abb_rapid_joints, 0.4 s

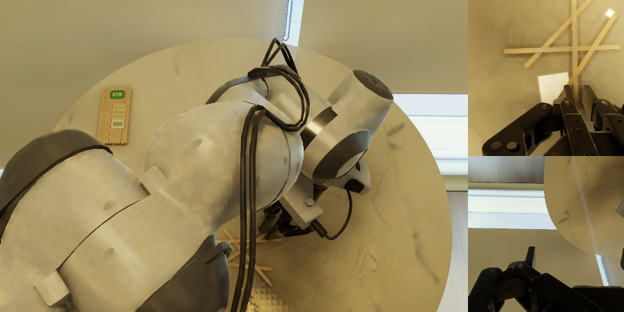R joints -5 -63 -7 -162 -2 126 -10, 342 -362 376, 45 1 -89, -1 100 1, 88. L joints -53 41 10 -96 -2 109 10, 398 -62 20, -27 39 -88, 82 58 0, 17. Camera -3 -2 958, 51 0 -86, 0 -100 0
T_ROB_R: MoveAbsJ [-4.6,-63.4,-6.6,-161.6,-2.2,125.5,-9.8], vmax, fine, tool0;
T_ROB_R: g_MoveTo 87.5;
T_ROB_L: MoveAbsJ [-53.2,41.3,9.6,-95.9,-2.4,108.6,9.9], vmax, fine, tool0;
T_ROB_L: g_MoveTo 16.8;

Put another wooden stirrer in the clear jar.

T_ROB_R: g_MoveTo 87.6;
T_ROB_L: MoveAbsJ [-53.1,41.3,9.6,-96.2,-2.6,109.3,10.1], vmax, fine, tool0;
T_ROB_L: g_MoveTo 17.2;
